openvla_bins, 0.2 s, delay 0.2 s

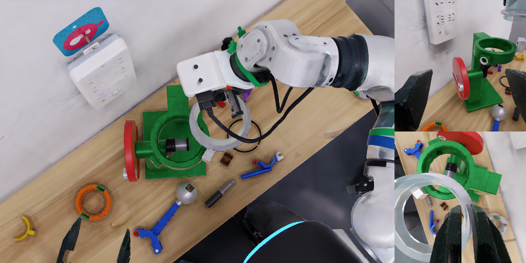R 17 -54 789, -46 35 82, -32 -92 21, 6. L -145 155 791, 26 -93 26, 97 25 -6, 70. Camera 1050, 0 -21 -98

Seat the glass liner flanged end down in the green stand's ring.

115 134 133 128 126 114 0 128 128 128 128 128 128 224
